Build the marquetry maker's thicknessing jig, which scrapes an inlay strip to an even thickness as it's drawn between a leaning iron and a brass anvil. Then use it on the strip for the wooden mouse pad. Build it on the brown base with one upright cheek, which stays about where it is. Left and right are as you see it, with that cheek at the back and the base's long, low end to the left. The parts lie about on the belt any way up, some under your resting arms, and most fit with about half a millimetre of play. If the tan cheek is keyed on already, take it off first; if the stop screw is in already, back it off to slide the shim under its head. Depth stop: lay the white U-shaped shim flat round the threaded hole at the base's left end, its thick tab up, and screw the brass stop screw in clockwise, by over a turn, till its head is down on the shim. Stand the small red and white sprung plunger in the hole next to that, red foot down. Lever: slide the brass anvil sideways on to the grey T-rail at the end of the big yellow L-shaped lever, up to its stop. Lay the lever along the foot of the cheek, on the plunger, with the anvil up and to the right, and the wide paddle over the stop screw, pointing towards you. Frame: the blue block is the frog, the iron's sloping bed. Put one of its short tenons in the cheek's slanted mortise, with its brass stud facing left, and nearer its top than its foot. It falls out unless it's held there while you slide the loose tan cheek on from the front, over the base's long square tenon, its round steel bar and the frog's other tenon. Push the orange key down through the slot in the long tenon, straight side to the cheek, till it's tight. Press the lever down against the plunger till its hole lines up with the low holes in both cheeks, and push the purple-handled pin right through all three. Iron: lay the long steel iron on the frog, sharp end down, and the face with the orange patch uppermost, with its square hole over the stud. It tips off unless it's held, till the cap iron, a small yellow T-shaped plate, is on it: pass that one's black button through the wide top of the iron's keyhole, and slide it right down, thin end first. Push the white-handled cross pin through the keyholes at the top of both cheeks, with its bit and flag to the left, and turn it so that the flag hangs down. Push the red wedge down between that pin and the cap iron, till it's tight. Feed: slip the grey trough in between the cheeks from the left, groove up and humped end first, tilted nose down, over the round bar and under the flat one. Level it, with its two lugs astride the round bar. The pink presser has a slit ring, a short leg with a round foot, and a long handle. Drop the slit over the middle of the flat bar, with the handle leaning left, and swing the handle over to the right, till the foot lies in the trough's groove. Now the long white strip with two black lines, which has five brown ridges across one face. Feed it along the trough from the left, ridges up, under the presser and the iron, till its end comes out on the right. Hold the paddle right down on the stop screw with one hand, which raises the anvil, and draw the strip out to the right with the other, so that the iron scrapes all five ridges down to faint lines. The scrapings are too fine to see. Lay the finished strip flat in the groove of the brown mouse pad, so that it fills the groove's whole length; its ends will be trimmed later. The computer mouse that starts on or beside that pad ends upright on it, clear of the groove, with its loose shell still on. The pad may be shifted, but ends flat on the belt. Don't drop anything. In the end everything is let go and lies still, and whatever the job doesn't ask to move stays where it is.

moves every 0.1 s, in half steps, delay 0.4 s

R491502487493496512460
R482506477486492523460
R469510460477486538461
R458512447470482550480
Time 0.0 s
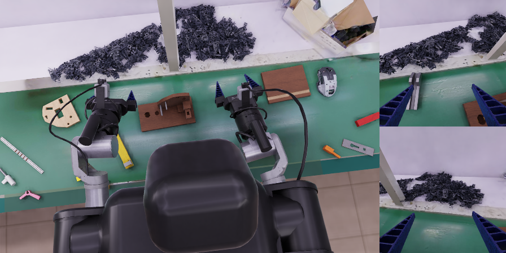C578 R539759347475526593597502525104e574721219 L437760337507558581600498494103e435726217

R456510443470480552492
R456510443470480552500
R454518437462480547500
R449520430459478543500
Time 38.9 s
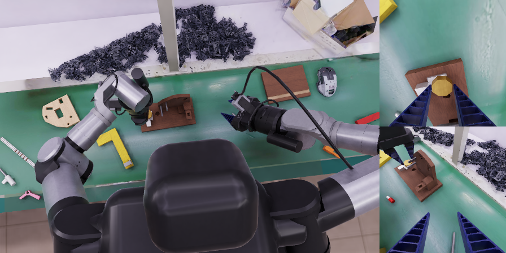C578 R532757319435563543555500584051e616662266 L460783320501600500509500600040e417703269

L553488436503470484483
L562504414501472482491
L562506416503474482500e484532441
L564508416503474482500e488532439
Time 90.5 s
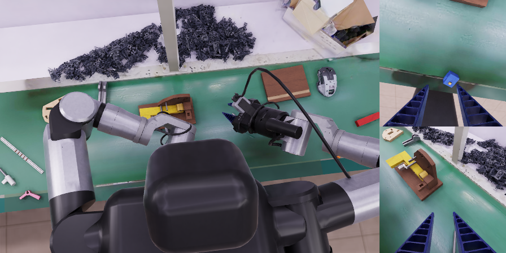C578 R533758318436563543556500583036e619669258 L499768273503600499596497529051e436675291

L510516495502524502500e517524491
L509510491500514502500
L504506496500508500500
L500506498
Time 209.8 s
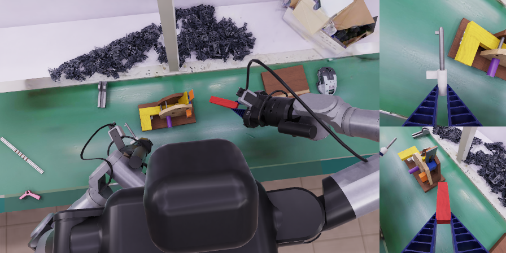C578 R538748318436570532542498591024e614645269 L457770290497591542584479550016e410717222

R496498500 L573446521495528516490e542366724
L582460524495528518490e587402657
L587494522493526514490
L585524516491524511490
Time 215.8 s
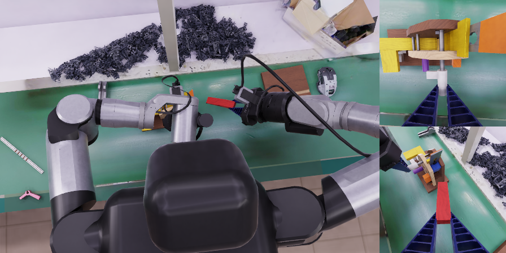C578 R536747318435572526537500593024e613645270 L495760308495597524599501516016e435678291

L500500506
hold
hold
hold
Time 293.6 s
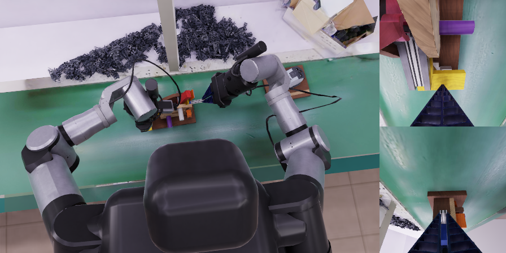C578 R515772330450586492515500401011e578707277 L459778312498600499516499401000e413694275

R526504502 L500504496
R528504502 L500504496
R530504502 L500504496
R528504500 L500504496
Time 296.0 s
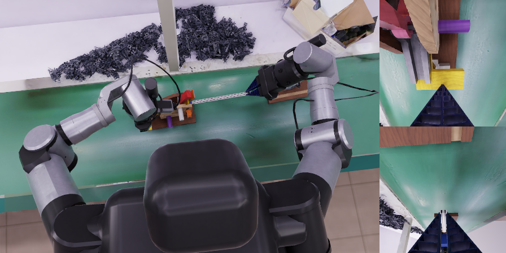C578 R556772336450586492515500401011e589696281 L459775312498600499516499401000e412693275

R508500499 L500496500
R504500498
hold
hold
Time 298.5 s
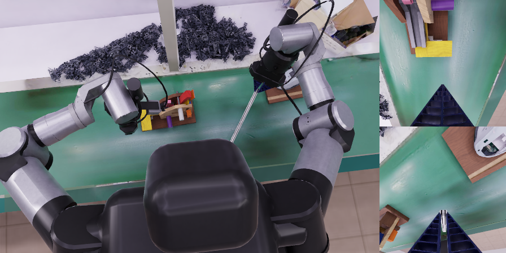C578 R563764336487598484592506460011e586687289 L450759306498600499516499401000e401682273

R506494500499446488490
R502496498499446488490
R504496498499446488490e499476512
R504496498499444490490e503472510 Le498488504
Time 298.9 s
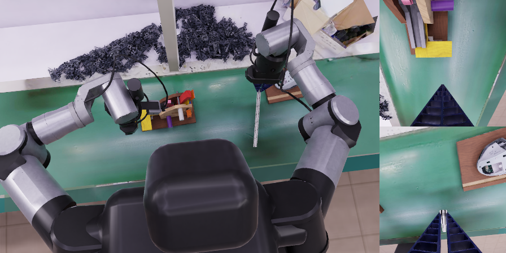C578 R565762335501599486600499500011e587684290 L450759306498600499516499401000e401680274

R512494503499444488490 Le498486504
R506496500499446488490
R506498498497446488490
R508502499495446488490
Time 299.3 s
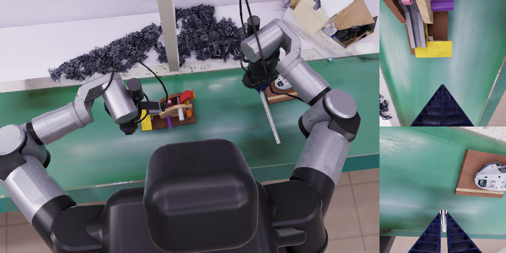C578 R566761335515598488591491540011e585681292 L450759306498600499516499401000e401679274

R508508499493448485490e495482510
R510512499491448485490e491482511
R512512501489448485490
R510512499487448485490
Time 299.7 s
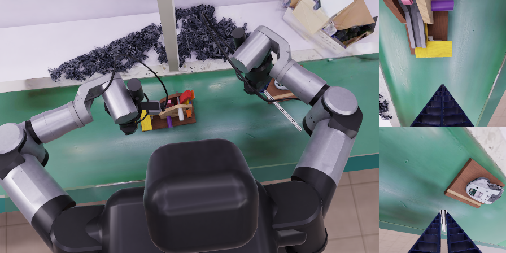C578 R569760335527596494567485573011e586679293 L450759306498600499516499401000e401678274

R506522496487448485490
R508530497487448485490
R512554495485448485490
R517578493485450483490e476528500
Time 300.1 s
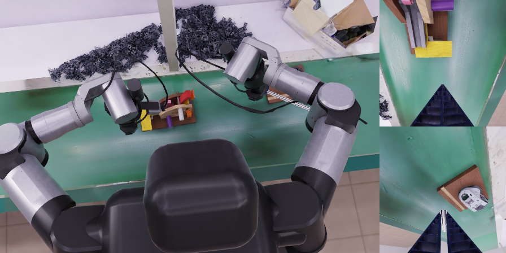C578 R572763334538592500533486593011e585677294 L450759306498600499516499401000e401678274

R513576491489468487490e474530500
R508560497492484493490
R502540500498494498490
R502528496
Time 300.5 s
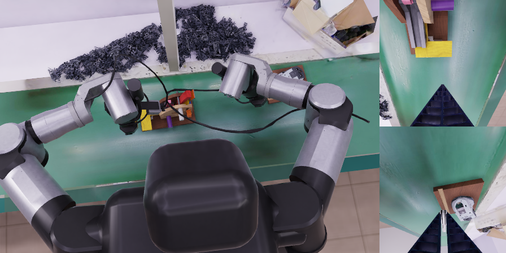C578 R574771334547588508494495600011e582680294 L450759306498600499516499401000e401678274

R498518498
R496512498 Le498490502
R496506500 Le498490502
R496504500
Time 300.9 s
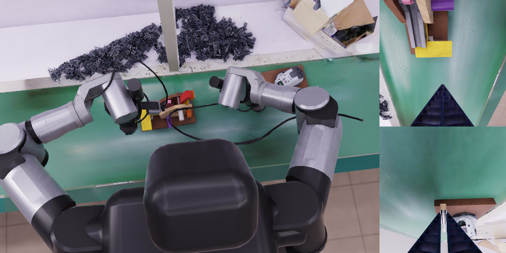C578 R576782334551586510482499598011e578685294 L450759306498600499516499401000e401678274

hold
R496502498
R496502498
hold
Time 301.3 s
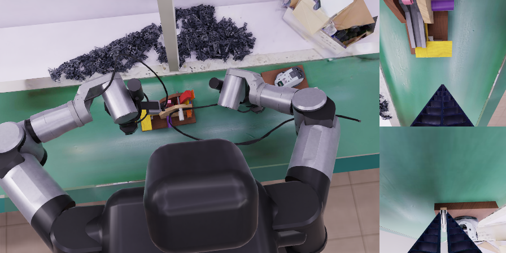C578 R576784334551586510483499598011e577686294 L450759306498600499516499401000e400677275

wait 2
R498506500
R498508500
R498510500
R500510500
R500508502
R502504502
R500504500
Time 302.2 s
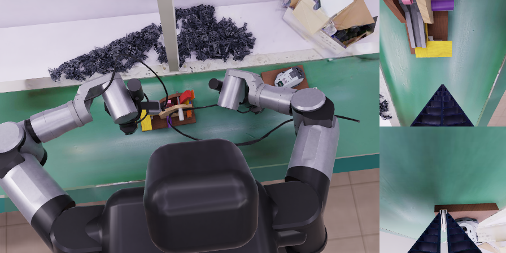C578 R576785333550586510482499598011e577687294 L450759306498600499516499401000e400677275

R500504498
R498504498
R496504500
R496508500
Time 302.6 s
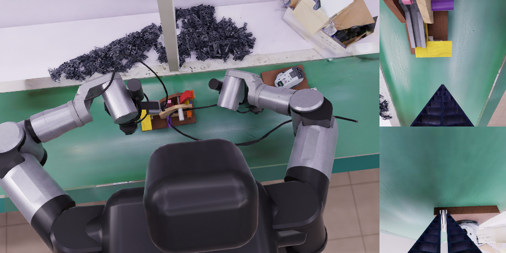C578 R576786334550586510482499598011e576687294 L450759306498600499516499401000e400677275

R500510500
R502506500
R502504500
R500500500
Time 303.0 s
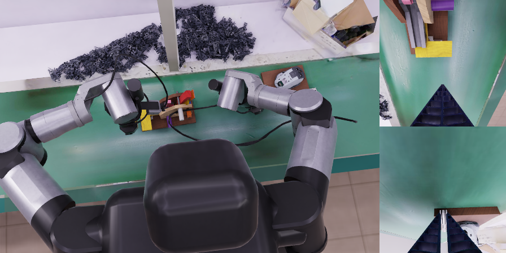C578 R576787334550586510482499598011e576688293 L450759306498600499516499401000e400677275

hold
hold
hold
R500500500500500500514
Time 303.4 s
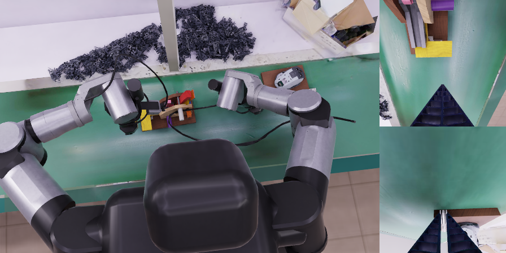C578 R576787334551586510482499598011e576688293 L450759306498600499516499401000e400677275

R500500500500500500511
R500500500500500500508
hold
hold
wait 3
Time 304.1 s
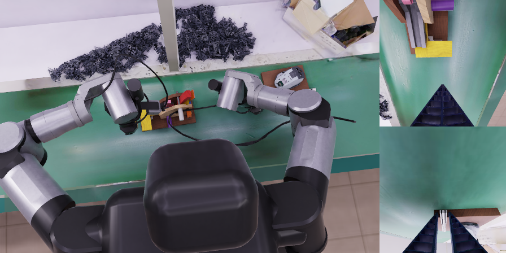C578 R576787334551586510482499598021e576688294 L450759306498600499516499401000e400677275

R488480497
R474458496
R468446500
R472444500
R484442501
R494440504
R498438504
R498438504
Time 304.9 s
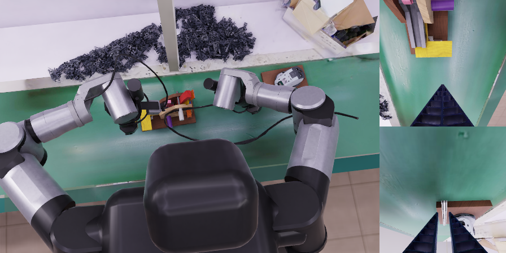C578 R571779332551586509482500598021e577684295 L450759306498600499516499401000e400677275

R498462504
R498488504e498482506
Re496488506
R502496504
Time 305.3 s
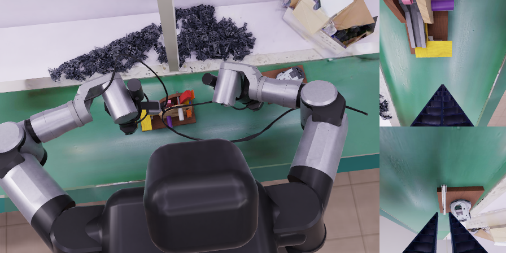C578 R570767332551586509482500598021e580678296 L450759306498600499516499401000e400677275

hold
hold
hold
hold
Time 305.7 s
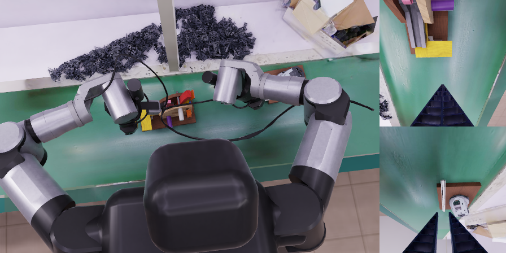C578 R570764332551586510482499598021e580675297 L450759306498600499516499401000e400677275

L500500500502500500540
L500500500502500500540
L500500498500500500528
L500500498500500500508
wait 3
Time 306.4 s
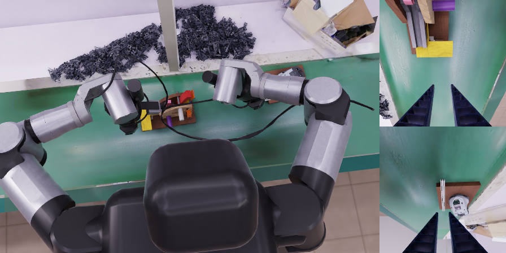C578 R570764332551586510482499598021e580675297 L450759307498600500516500401035e400677275

hold
hold
hold
hold
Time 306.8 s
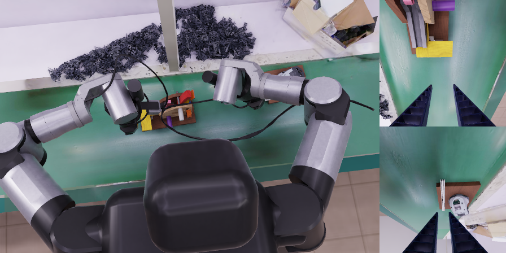C578 R570764332551586510482499598021e580674297 L450759307498600500516500401039e400677275

hold
hold
hold
hold
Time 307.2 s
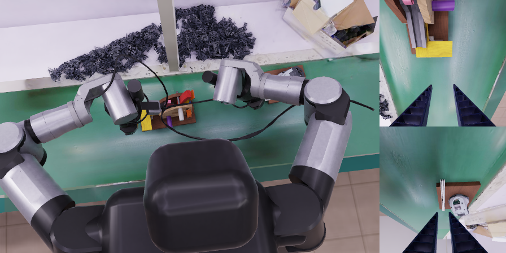C578 R570764332551586510482499598021e580674297 L450759307498600500516500401039e400677275

hold
hold
hold
hold
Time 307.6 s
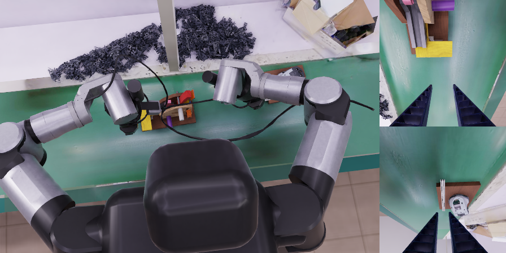C578 R570764332551586510482499598021e580674297 L450759306498600500516500401039e400677275

done
